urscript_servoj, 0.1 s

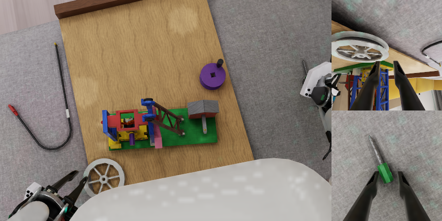R joints -37 -39 34 54 70 -10 33, 311 -348 10, 40 -12 -91, -46 -89 -8, 24. L joints -30 69 -74 -15 126 -8 -11, 209 185 48, 48 -42 -77, 66 75 0, 18. Camera 163 17 781, 19 -4 -98, -20 -98 0
servoj([-0.6524, -0.6729, 0.5984, 0.9359, 1.2192, -0.1788, 0.5833]) # right
rq_move(91) # right
servoj([-0.5228, 1.1984, -1.2951, -0.2602, 2.1972, -0.1411, -0.1966]) # left
rq_move(136) # left

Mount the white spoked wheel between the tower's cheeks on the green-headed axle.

servoj([-0.6660, -0.6663, 0.6042, 0.9528, 1.2153, -0.1760, 0.5907]) # right
rq_move(255) # right
